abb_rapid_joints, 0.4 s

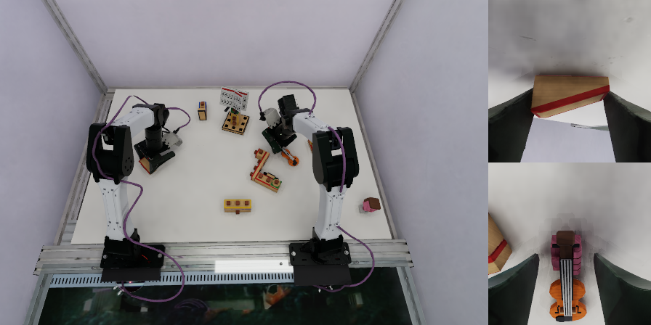R joints 11 119 83 -35 -12 -28, 420 -203 21, 28 26 -93, 67 -74 -1, 54. L joints -8 127 92 -67 -10 39, 340 311 16, -17 20 -97, -74 -67 -1, 63. Camera -154 -36 928, 48 -3 -88, -2 -100 2
T_ROB_R: MoveAbsJ [11.4,119.1,83.0,-34.9,-11.7,-28.3], vmax, fine, tool0;
T_ROB_R: g_MoveTo 53.6;
T_ROB_L: MoveAbsJ [-7.7,126.9,92.2,-66.6,-10.2,39.2], vmax, fine, tool0;
T_ROB_L: g_MoveTo 63.2;

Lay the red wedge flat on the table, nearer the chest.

T_ROB_R: g_MoveTo 53.1;
T_ROB_L: MoveAbsJ [-7.6,126.9,91.8,-66.1,-9.9,39.2], vmax, fine, tool0;
T_ROB_L: g_MoveTo 28.2;
